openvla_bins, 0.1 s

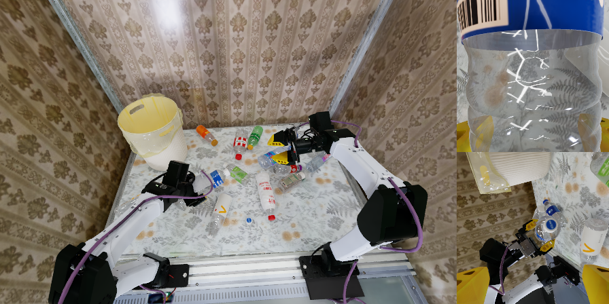R 168 -6 698, -91 15 39, 38 70 60, 71. L -117 152 762, 38 14 91, 49 81 -32, 62. Camera 823, -3 -62 -78

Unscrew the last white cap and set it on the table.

124 129 130 120 129 131 194 132 118 131 130 136 136 56
